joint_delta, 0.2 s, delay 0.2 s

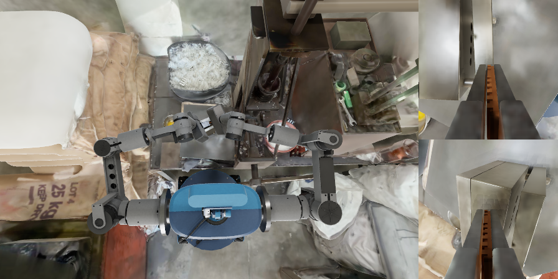R joints 12 90 -76 -91 -70 -41, 425 -6 209, 29 33 -90, -81 -42 -41, 0. L joints -20 85 -81 -105 77 -13, 375 39 208, 14 -28 -95, -90 -43 0, 0. Camera 17 27 1223, 30 -2 -96, -3 -100 1

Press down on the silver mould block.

R487512540498504472500
